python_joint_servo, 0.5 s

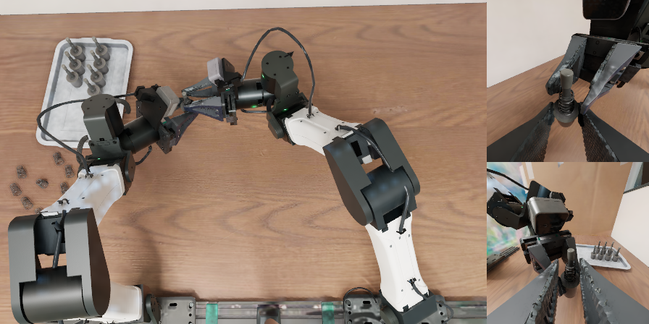R joints 30 133 84 51 -67 1, 402 149 184, -10 100 0, 100 10 1, 31. L joints 6 94 42 23 52 24, 400 159 151, 61 -73 -31, -77 -64 0, 26. Camera 24 24 895, 33 3 -94, -1 -100 -3
right.servo_j([0.517, 2.322, 1.462, 0.884, -1.163, 0.016])
right.gripper.move(0.031)
left.servo_j([0.100, 1.648, 0.729, 0.398, 0.913, 0.412])
left.gripper.move(0.026)

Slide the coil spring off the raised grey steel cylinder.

right.servo_j([0.523, 2.319, 1.458, 0.885, -1.143, 0.023])
right.gripper.move(0.025)
left.gripper.move(0.016)
